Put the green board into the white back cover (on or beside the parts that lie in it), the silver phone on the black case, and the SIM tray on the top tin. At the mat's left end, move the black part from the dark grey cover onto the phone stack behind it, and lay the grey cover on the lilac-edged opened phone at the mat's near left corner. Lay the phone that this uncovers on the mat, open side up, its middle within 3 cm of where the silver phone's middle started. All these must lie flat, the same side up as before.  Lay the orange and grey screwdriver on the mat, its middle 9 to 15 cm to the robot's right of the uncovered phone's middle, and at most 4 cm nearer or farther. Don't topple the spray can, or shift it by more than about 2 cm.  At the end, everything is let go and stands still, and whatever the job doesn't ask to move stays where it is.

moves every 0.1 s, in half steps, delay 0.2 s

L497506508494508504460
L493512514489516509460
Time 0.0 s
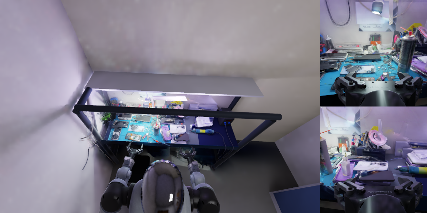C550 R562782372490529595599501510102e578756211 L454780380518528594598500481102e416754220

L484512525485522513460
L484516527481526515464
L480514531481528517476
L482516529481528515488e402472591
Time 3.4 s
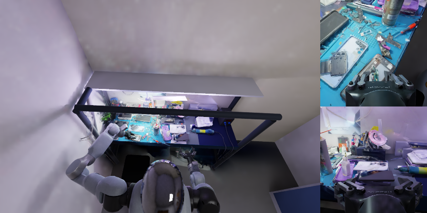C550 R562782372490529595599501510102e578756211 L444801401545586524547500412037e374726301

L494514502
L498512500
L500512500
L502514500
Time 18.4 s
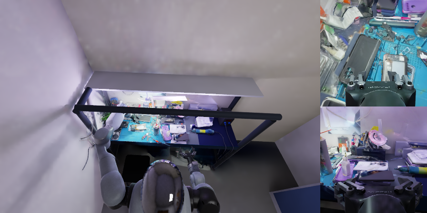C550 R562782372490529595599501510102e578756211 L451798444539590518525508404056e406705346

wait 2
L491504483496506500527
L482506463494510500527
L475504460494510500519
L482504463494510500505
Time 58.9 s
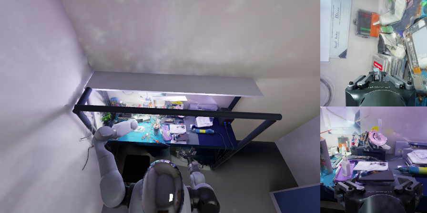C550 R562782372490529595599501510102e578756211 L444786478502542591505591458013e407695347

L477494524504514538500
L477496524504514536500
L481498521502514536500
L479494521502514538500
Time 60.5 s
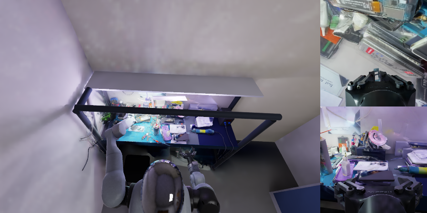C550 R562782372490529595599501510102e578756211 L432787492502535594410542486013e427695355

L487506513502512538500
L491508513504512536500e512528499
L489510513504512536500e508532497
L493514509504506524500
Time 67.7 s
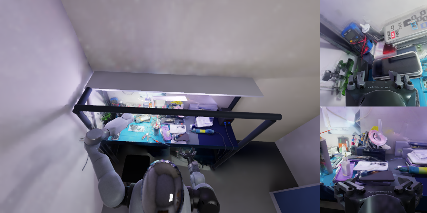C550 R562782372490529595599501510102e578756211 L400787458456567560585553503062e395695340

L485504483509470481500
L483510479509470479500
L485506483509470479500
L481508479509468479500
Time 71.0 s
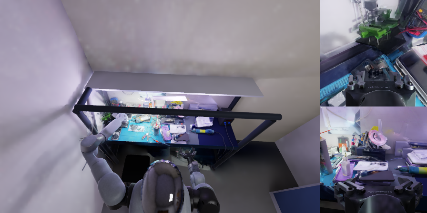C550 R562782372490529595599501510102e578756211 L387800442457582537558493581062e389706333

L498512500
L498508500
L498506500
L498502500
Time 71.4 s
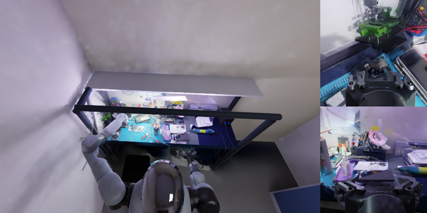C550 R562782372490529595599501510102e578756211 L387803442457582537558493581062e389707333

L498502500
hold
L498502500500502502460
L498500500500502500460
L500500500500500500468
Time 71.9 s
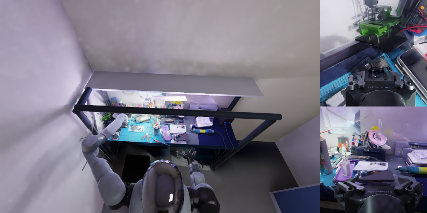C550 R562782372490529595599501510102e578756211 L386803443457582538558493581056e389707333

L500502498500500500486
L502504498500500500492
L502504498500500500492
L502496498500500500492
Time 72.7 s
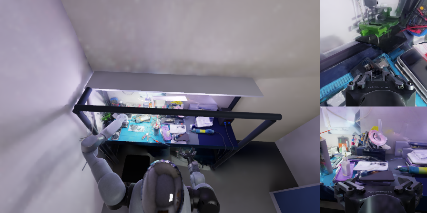C550 R562782372490529595599501510102e578756211 L386802442457582538558493581027e389707333

L502486504
L502496502
L500496502
L498496502
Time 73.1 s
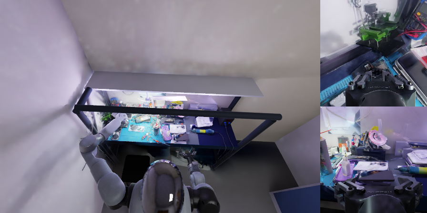C550 R562782372490529595599501510102e578756211 L386798442457582538558493581027e388705332

L498496502
L498496502
L500496502
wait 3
L511490513500512500490
L522480527498522502490
L531480538498532504490
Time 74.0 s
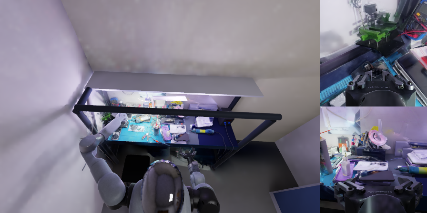C550 R562782372490529595599501510102e578756211 L387797443458582539559493580027e388705332

L539490546498538504490
L537496546498538504490
L537498546500538504490
L535500546498538504490
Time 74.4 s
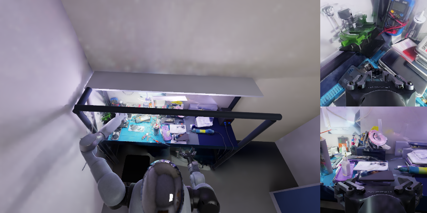C550 R562782372490529595599501510102e578756211 L394794451466582547577495564027e389703333

L535502544498538504490
L518498527500522502490e509506507
L509500519498516502490e509506507
L520504525498522502490
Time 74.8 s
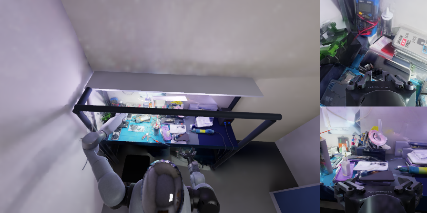C550 R562782372490529595599501510102e578756211 L403793460478581554591497541027e391702336

L518502525500518502490
L509504517500514502490
L509506515500514504490
L507504510498508502490
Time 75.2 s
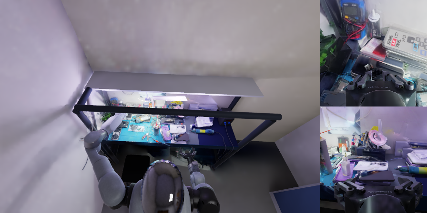C550 R562782372490529595599501510102e578756211 L406793464484581556595498530027e393702338

L504508504498504500490
L500510506500504500490e509490507
L500514504e509488509
L500514502
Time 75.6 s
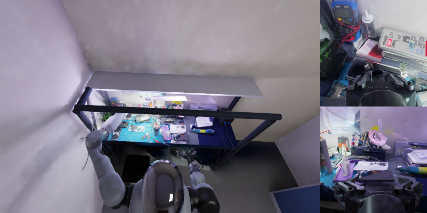C550 R562782372490529595599501510102e578756211 L408795466487582556597499523027e395702339

L500514500
L500516498
L500512498
L500506498
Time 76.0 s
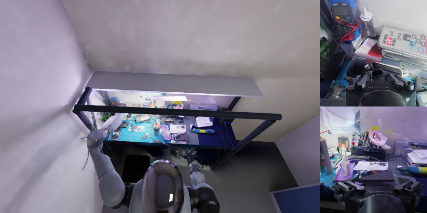C550 R562782372490529595599501510102e578756211 L408797467487582557597499523027e397701340

hold
hold
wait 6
L500500500500502500540
L498498500500500500540
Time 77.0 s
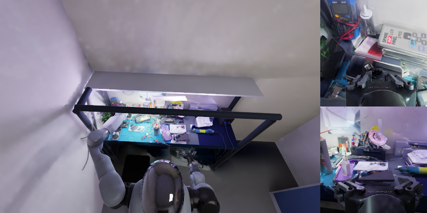C550 R562782372490529595599501510102e578756211 L408798467487582556597500522027e397702340

L498478498500504502540
L500460498500510502522
L500462494500522504510
L501478484498534506500
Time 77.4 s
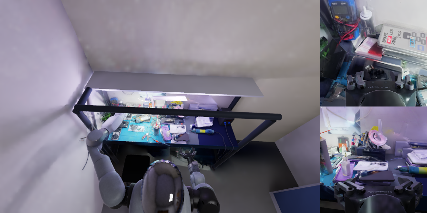C550 R562782372490529595599501510102e578756211 L408796466488582557598500520070e395700340

L498494476497538508500e477466483
L497498478498536506500e481466487
L497502478498536506500
L492504476499536508500
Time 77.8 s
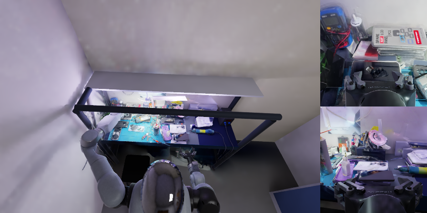C550 R562782372490529595599501510102e578756211 L408792463498582558600505496076e391695336

L495502478499536508500
L497500478498538506500
L493500478498536506500
L487500479499534508500
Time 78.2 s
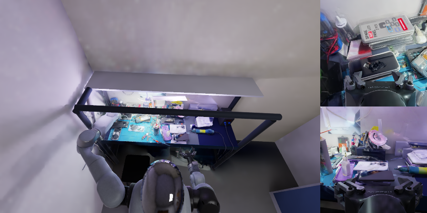C550 R562782372490529595599501510102e578756211 L408793458510583555594510468076e388691334

L491500481499536508500
L491500483501536508500
L489500483501536508500
L493500478499536508500
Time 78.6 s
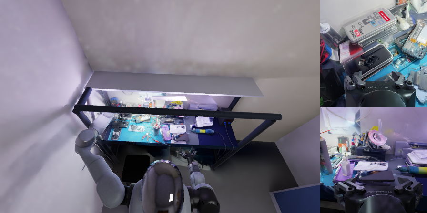C550 R562782372490529595599501510102e578756211 L408793453521584550581514443076e388689334

L491498481499536508500
L491500483499536508500
L487500483499534508500
L489502481499534508500
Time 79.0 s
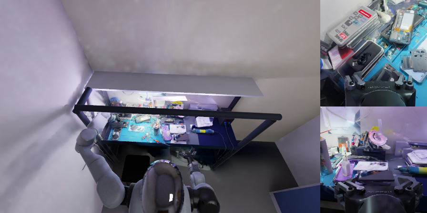C550 R562782372490529595599501510102e578756211 L408794448529586542562517423076e389688335

L489502481499536508500
L489504481499536508500
L487504483501534508500
L487506485501530508500
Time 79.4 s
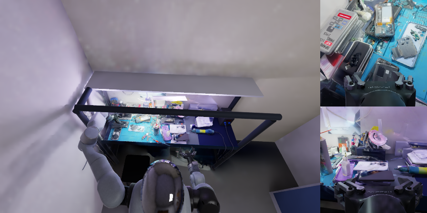C550 R562782372490529595599501510102e578756211 L407794443535587534541518410076e392689338

L490504493498516506500
L492504495498512504500
L493506492500516504500
L493508492500514504500
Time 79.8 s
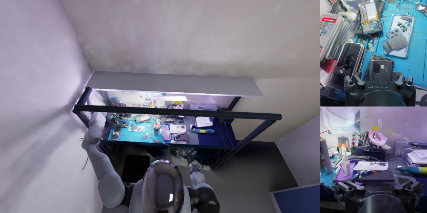C550 R562782372490529595599501510102e578756211 L406796440537589525519519404076e396692340

L496510496500508502500
L496512500
L496512500
L500504502
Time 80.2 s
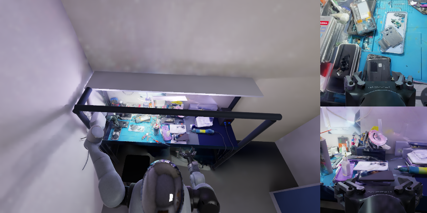C550 R562782372490529595599501510102e578756211 L405798438538590522511520403076e398694342

hold
hold
hold
hold
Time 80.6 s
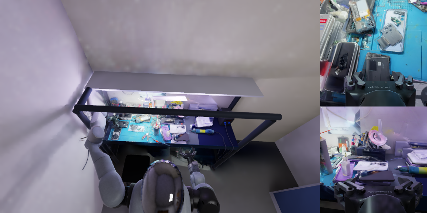C550 R562782372490529595599501510102e578756211 L405799438538590522511519403076e398695342

hold
L498504500
L496508498
L496512496502502502500
L496512498
L498516496
L498516496
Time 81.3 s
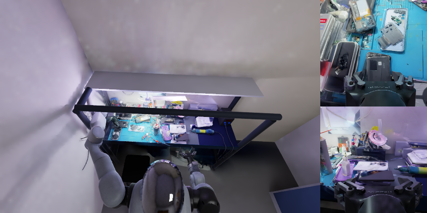C550 R562782372490529595599501510102e578756211 L405800438538590523510521403076e398696342

L500514500
L498514500
L498514500
L498512502
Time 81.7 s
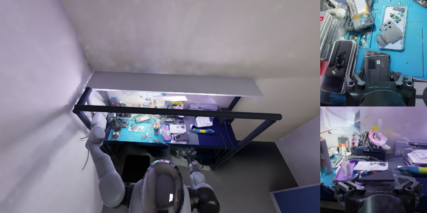C550 R562782372490529595599501510102e578756211 L405803438537590523510521403076e399697342

L500512502
L500508498
hold
hold
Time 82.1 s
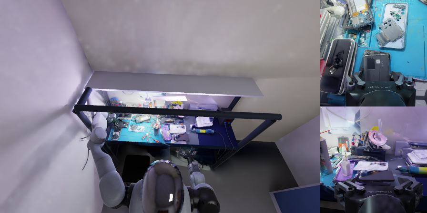C550 R562782372490529595599501510102e578756211 L405806438537590523510521403076e400700343

hold
hold
L498500500500500500476
L498500500500500500476
L498500500500500500483
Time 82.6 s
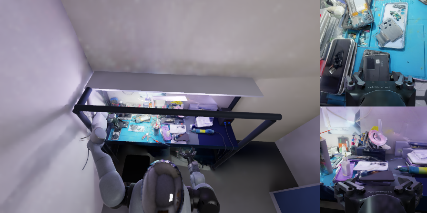C550 R562782372490529595599501510102e578756211 L405806438537590523510521403073e400700343

L500502500498500500488
L500500500498500500488
L500500500500500500488
L500494500
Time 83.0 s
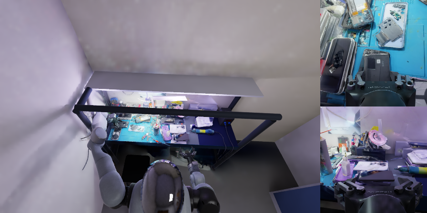C550 R562782372490529595599501510102e578756211 L404806438537590523510520403065e400700343

L500488500
L500474500
L498466498
L500478500
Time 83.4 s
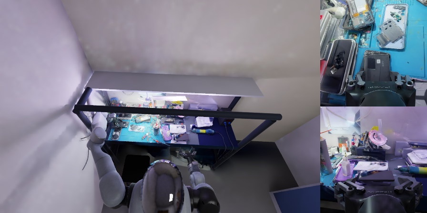C550 R562782372490529595599501510102e578756211 L405804438538590523510520403065e399699343

L502494498
L502502496
hold
hold
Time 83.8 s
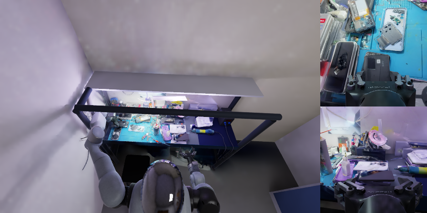C550 R562782372490529595599501510102e578756211 L405800438538590523510520403065e398695342

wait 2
L496500496500488500490
L493500492498476498490
L497502480496470496490
L505504480496466494490
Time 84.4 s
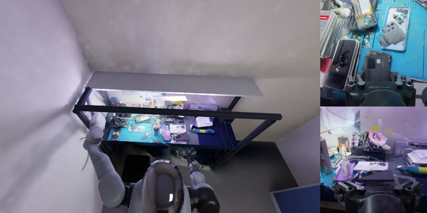C550 R562782372490529595599501510102e578756211 L404800438536590525514521403065e396694341

L506502476494466494490
L506504476494466496490
L507500480496464496490
L507502478496464494490e463496460
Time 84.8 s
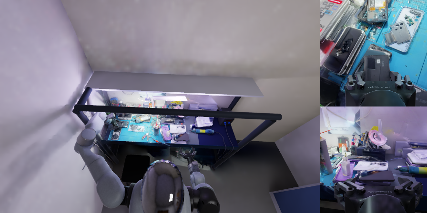C550 R562782372490529595599501510102e578756211 L400800435529590531542517411065e387688333

L505502478496466494490e465502462
L505500482496466494490
L507498482496464494490
L505498484498464496490
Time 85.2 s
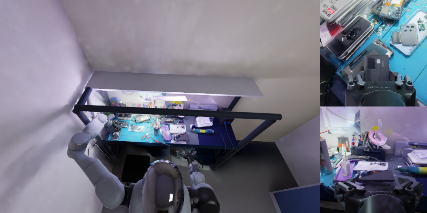C550 R562782372490529595599501510102e578756211 L398801431522591536565513426065e381686326

L505500482498464496490
L505500482496464496490
L503500482496464496490
L503500480496464496490
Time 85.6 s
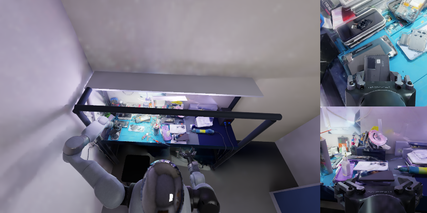C550 R562782372490529595599501510102e578756211 L397801428513591539584511447065e376686320

L501502478496464496490
L501502482496466496490e498488496
L501506482496466496490e502484502
L497506484498468498490
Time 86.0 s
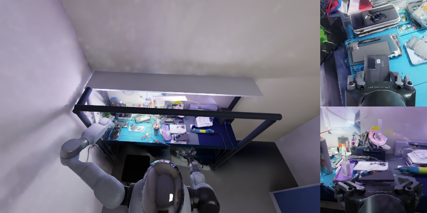C550 R562782372490529595599501510102e578756211 L395801425504592538596507472065e374687317

L501506490498482498490
L504508494498494498490
L502510498500494498490e511482515
L500512500500494500490e513478517
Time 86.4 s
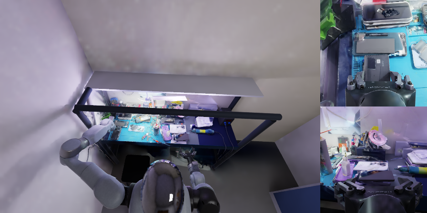C550 R562782372490529595599501510102e578756211 L394802422499593536599506490065e374686317

L498512500
L500512500
L500514500
L500508500e509488511
